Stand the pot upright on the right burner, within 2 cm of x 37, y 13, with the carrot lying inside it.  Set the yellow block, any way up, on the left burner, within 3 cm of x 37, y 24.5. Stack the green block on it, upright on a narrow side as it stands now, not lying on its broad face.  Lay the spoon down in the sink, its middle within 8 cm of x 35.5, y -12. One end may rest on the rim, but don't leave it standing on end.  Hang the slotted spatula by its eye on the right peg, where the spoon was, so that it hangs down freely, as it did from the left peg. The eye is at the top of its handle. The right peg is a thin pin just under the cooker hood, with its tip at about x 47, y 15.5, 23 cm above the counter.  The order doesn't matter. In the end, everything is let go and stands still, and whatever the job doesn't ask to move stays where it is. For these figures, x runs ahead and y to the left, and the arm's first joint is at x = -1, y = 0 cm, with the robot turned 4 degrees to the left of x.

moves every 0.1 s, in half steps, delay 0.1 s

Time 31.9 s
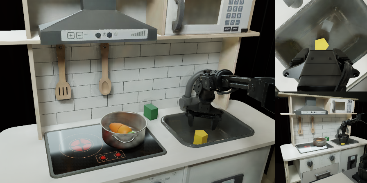C523 R550597418510595529404501529049

R503496508506502499500
R503496508506502499500
R503496508
R503494508
R503494508
R503494508
R503494508
R503494508
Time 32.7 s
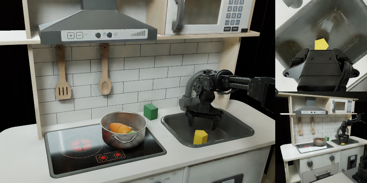C523 R550597418510595530404501529049

R503496506
hold
R500496502
hold
R503516506
R507536509
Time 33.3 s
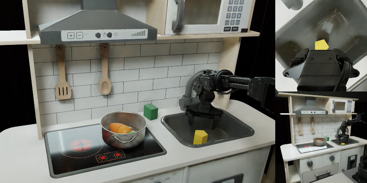C523 R550597419510594532404500530049

R507550507
R509552507
R507546509
R506544505
R502526504498502500476
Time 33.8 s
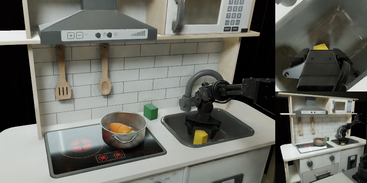C523 R551607422510594533405500530049

R502512500498502500476
R500502500500500500486
R502502502500500500489
R502500502500500500489
R500502500500500500489
R502478500
R502454500
R500430502
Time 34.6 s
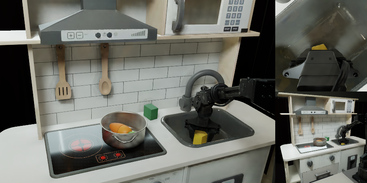C523 R552608422511594531405501531037

R500412504
R498420502
R496438500
R496464498
R496482500
